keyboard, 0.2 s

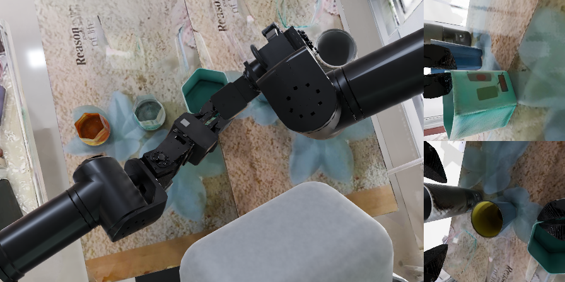R 159 920 317, 25 92 31, -58 -11 81, 92. L 34 1016 260, 52 58 62, -77 -1 64, 2. Camera 1103, 0 98 18, 100 0 0

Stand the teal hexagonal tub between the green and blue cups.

L> a1 r2 z34
